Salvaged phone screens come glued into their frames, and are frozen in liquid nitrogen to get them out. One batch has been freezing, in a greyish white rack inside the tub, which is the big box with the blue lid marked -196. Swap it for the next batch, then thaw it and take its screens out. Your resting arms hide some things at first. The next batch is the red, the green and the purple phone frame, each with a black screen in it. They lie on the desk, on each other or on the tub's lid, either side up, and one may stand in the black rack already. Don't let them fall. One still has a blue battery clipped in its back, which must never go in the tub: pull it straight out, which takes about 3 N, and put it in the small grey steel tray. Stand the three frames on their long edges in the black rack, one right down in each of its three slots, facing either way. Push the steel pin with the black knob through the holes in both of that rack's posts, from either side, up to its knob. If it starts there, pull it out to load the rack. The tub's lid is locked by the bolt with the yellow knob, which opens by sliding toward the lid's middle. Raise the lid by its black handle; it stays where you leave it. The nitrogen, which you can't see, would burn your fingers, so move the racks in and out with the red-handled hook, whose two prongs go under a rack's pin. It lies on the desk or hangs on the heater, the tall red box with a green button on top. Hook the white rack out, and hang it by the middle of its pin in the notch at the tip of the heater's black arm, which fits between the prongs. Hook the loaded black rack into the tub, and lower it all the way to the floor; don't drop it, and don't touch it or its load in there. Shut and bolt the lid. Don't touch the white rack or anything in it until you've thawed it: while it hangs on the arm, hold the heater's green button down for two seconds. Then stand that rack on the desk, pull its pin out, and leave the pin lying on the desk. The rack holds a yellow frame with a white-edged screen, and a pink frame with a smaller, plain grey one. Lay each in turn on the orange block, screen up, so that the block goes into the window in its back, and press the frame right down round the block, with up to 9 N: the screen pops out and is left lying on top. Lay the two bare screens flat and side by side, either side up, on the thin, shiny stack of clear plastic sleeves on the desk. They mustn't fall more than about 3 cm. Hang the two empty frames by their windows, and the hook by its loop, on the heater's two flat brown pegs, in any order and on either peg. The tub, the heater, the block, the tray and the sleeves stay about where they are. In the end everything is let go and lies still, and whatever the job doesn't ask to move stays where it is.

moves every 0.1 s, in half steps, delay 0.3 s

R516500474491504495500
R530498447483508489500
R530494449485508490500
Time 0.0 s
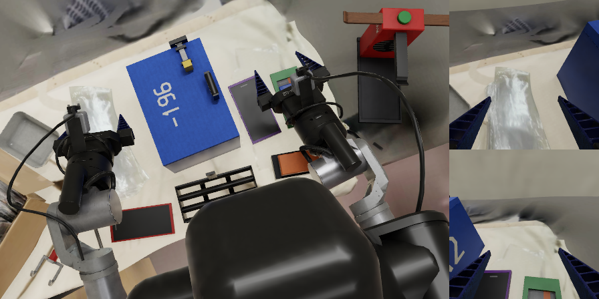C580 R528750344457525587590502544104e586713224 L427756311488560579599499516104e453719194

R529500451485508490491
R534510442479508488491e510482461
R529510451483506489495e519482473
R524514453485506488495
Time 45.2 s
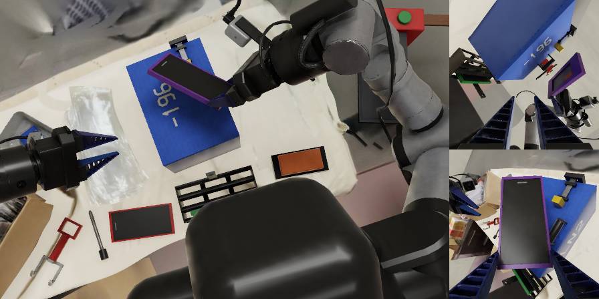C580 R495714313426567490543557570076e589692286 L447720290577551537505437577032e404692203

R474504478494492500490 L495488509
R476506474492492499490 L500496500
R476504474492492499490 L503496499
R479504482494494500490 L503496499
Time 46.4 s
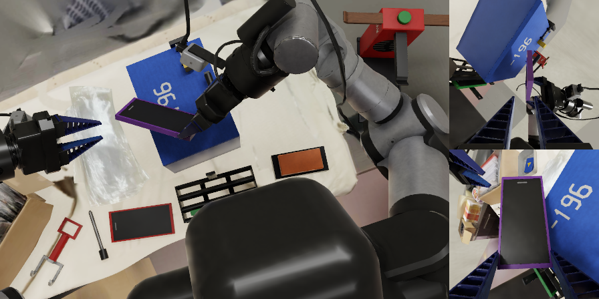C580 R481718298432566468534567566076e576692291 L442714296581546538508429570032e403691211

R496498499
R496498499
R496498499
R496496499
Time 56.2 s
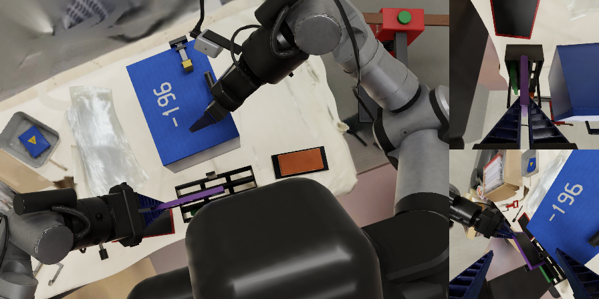C580 R488710301432565466532568566096e581687293 L469747261559579517471500596011e408693186

L537536509
L515542506
L501534503
L503528499
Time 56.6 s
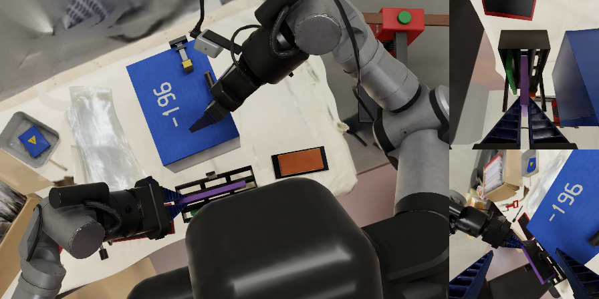C580 R488710301432565466532568566096e581687293 L480751265559578518472500596011e412699191

L500526500
L500524500
L500520500
L500516500
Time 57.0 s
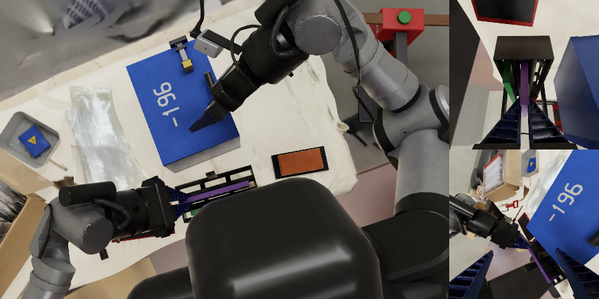C580 R488710301432565466532568566096e581687293 L482758265560578518472500596011e415702191

L500510500
L500508500e511508498
L500510500
L499512502
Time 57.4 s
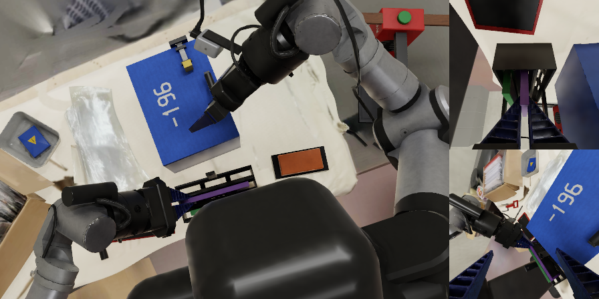C580 R488710301432565466532568566096e581687293 L482761265560578517472500596011e416703191

L499514502
L500508500
hold
hold
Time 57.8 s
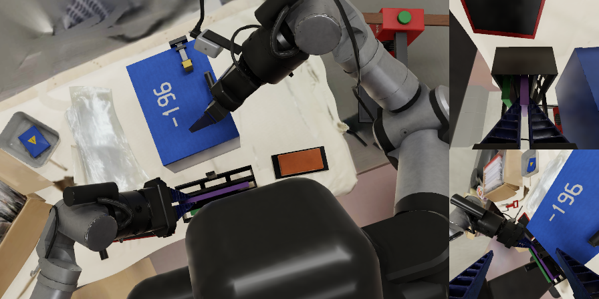C580 R488710301432565466532568566096e581687293 L482763265560578517472500596011e417704190

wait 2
R495498519504510489493 L500500500501500498514
R490498539510518478493 L500500500501500498507
R488496543512518474489
R489502541510518472492
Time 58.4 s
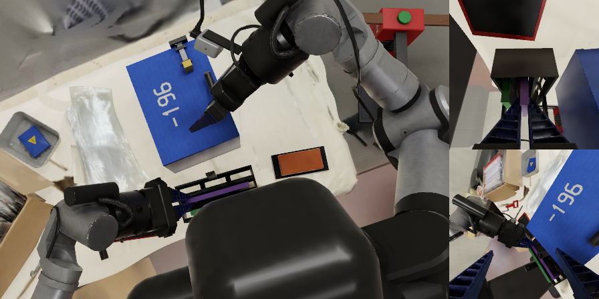C580 R488710302433567467535567565095e580686294 L482764265560578518472500596012e418704190

R491504535511514476488e479450528 L489472496
R490504526509510482492e483454522 L475446493
R496508528507512481500 L469434493
R496506516504508489500 L483460494
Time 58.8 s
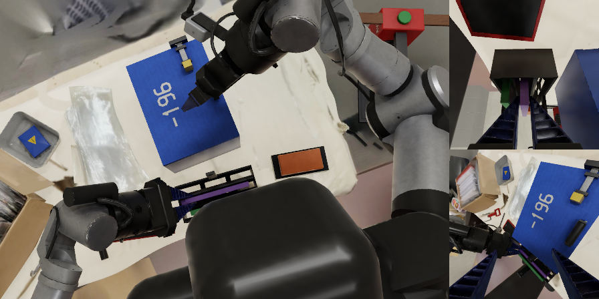C580 R485710310443580482555554564082e575678299 L481763265560578518472500596018e417704190

R494506515504508489492 L468496488499504502524
R495510524506512483492 L447514476497508501524
R494508523506512483495e474462514 L438520477499506504513
R494510523506512483491e476460513 L443524477499506504530
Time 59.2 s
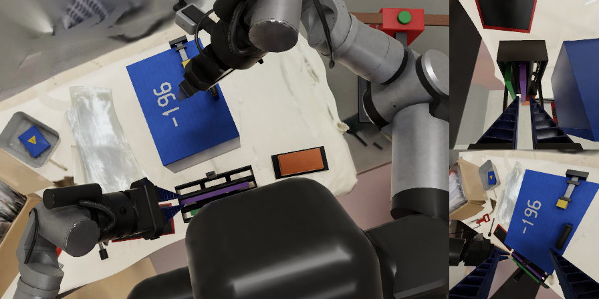C580 R484711315451586490565544562075e571671303 L476754264560578518473499596023e412699188

R497512526507512481492 L443528475499506504529
R493512525506512483500 L439532475497506503516
R495508513504508489500 L461520484
R497510514504508489492 L459520483497504501529e502500494
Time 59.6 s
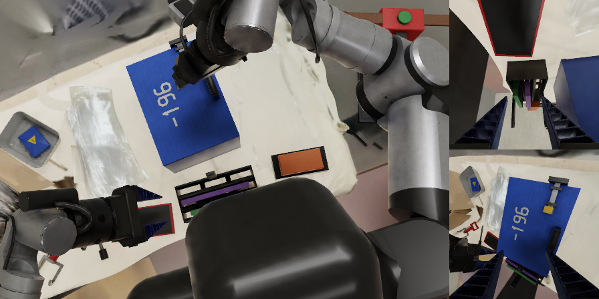C580 R483713321461592498575533557063e566665305 L464758259559579514479499598061e409695185

R497514520506510485492e469470503 L453524478499506502529e503498492
R495514519506510485495e467466503 L448528479499504502516
R496508516505508487500 L461520484
R495514519506510485492 L480510490
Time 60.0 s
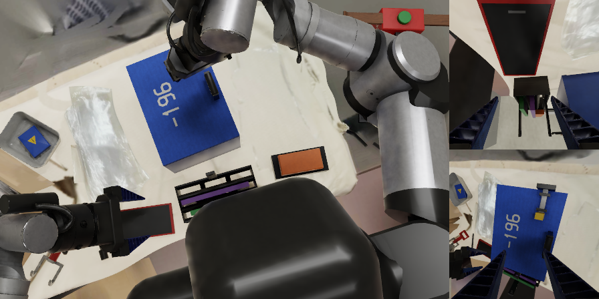C580 R482715325470595504582523553056e560662305 L454763255558580511483499599089e408693184

R495518524507514481492 L495502496
R496518522504512482500
R498508512503506491500
R501508509503506492492e482480497
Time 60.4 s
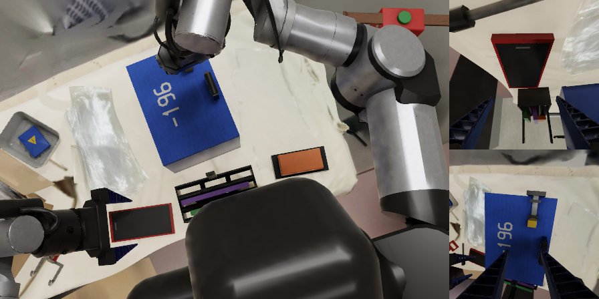C580 R481717329481598511587512547048e553657305 L448767252558581510485499599098e408692183

R499510508503506491492e476476495
R499508515503506491500
R497510509503506492500
R498510510503506492500
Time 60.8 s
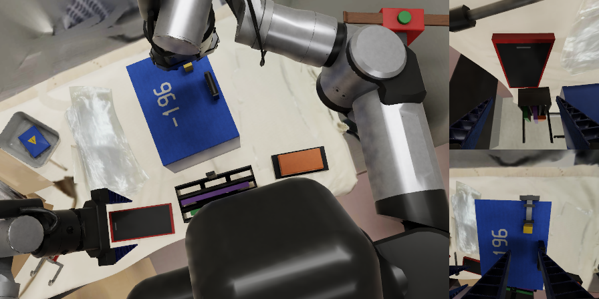C580 R481719332489598514590504543041e546655304 L448767252558581510485499599098e408692183

R499508508503506491500
R499506508503506492500
R501504503
hold
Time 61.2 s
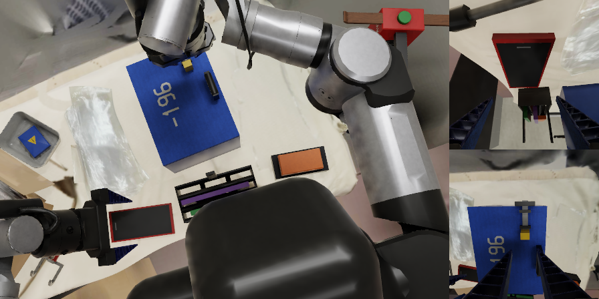C580 R480721334495598517592498539039e541653303 L448767252558581510485499599098e408692183

Re498490499
Re498490499
hold
hold
